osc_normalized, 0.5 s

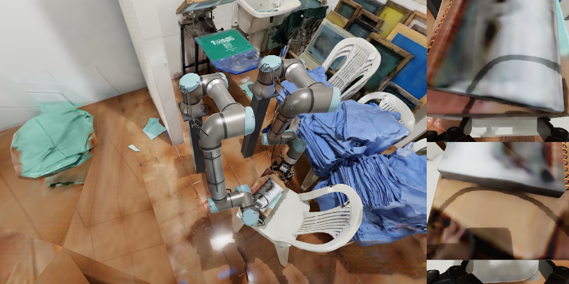R -508 -156 -304, -17 33 -93, 85 53 3, 88. L -663 93 -300, 22 -33 -92, -85 -52 -2, 88. Camera -914 440 999, 52 -19 -83, -34 -94 0

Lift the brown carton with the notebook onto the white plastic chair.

[-0.079, -0.090, -0.042, 0.000, 0.000, 0.000, -1.00, -0.080, -0.091, -0.040, 0.000, 0.000, 0.000, -1.00]
